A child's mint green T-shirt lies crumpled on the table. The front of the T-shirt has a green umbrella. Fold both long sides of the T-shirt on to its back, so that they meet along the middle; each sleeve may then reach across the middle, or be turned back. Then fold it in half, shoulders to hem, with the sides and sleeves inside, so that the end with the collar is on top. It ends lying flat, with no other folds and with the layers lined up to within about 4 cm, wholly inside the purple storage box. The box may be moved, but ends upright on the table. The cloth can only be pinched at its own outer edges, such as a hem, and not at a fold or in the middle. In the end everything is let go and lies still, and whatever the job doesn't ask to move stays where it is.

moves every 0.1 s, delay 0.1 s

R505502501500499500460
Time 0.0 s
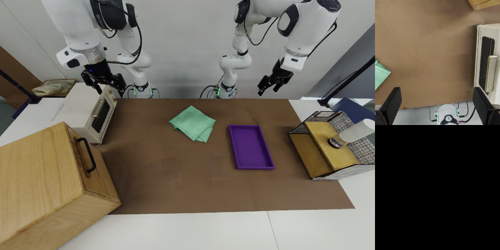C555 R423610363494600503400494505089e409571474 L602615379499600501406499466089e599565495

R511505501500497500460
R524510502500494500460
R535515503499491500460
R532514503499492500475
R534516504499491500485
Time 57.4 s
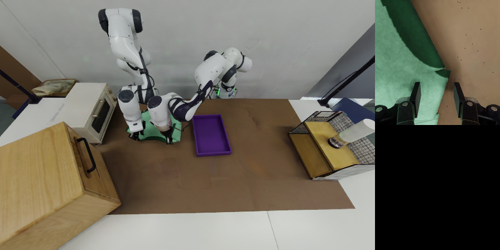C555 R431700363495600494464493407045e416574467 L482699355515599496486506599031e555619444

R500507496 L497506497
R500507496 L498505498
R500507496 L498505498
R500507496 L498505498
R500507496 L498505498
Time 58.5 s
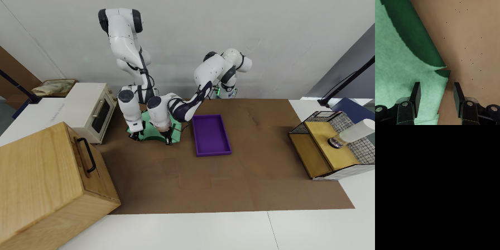C555 R431700363495600494464493407045e416574467 L482699354515599495485507599031e554621444

R500507496 L499505500
R500507496 L500505500
R500507496 L500505501
R500507496 L500505501
R500507496 L500505501
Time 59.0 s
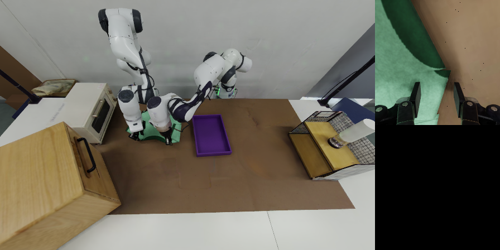C555 R431700363495600494464493407045e416574467 L482699354514599495485507599031e554621444

R500507496 L500505501
R500507496 L500505501
R500507496 L500505502
R500507496 L500505502
R500507496501499502460 L500505502501499500470
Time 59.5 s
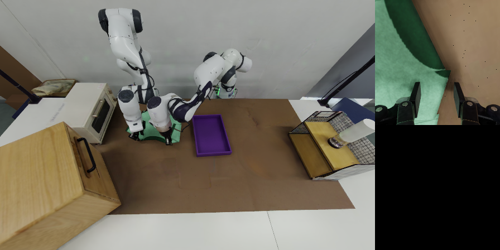C555 R431700363495600494464493407045e416574467 L481699354514599495485507599031e554621444

R500507496501499502460 L500505502501499500470
R500507496501500502460 L500505502501499500471
R499509498501500502472 L500506502501499500486
R499509500502500502487 L501505502501500500489
R498508500502500502488 L501505502501500499489
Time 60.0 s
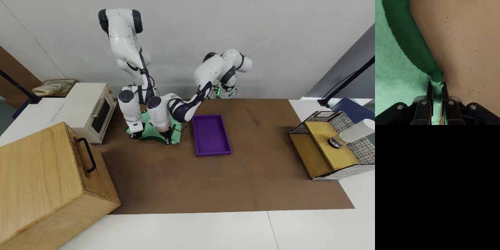C555 R432700361495600493464492407012e416575467 L481699354514599495484507599012e554621444

R498508500502500502488 L501505503501500499489
R498508500502499502488 L501505503
R498508500 L502505503
R498508500 L502505503
R498508500 L502505503
R498508500 L502505503
R498506501 L502503503501500500490
R498505501 L502502503
R498501502501499500490 L502498505501501502490
R499497503 L502494506501501504490
R499490504500498498490 L503488508500502507490
R499483506499498496490 L503482510500502509490
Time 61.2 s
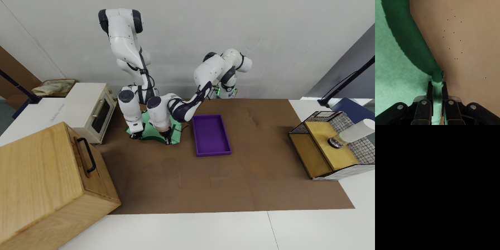C555 R431700361495600493464492407012e416574468 L481699353512599493485508599011e556618444

R500473509498497494490 L505473515499502511490
R503464513497496493490 L507464521500502512490
R505454517496495492490 L510453528500503512490
R507447522496495491490 L513445533499503511490
R508441527496494490490 L516438538498503511490
